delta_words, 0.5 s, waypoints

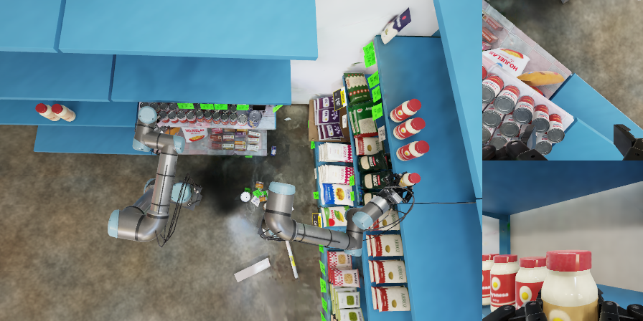R 816 1122 156, 79 0 62, 62 0 -79, 52. L -436 1355 466, -27 95 15, -76 -11 -65, 87. Camera 1656, 5 98 20, 100 -5 0

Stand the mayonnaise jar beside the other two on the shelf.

R right 0 tipaway 0 close 40 L right 71 up 30 near 31 tipaway 16 ccw 4 tipleft 11 open 1
